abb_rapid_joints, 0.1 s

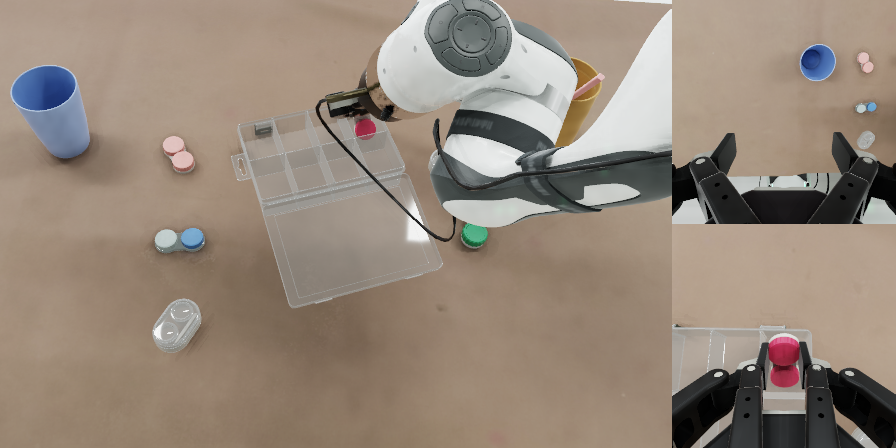R joints 10 22 17 -117 -53 169 54, 612 -49 59, 53 20 -82, 36 -93 0, 28. L joints 1 -4 -3 -93 0 87 2, 522 417 356, -4 0 -100, -2 -100 0, 87. Camera 6 -5 711, 54 -2 -84, 4 -100 5
T_ROB_R: MoveAbsJ [10.1,22.2,16.8,-117.3,-53.1,169.1,53.8], vmax, fine, tool0;
T_ROB_R: g_MoveTo 28.3;
T_ROB_L: MoveAbsJ [0.5,-4.4,-3.3,-93.0,0.1,87.1,1.6], vmax, fine, tool0;
T_ROB_L: g_MoveTo 86.9;

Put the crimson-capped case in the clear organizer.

T_ROB_R: MoveAbsJ [10.3,23.0,16.6,-116.3,-53.3,169.2,53.8], vmax, fine, tool0;
T_ROB_R: g_MoveTo 0.0;
T_ROB_L: g_MoveTo 87.6;
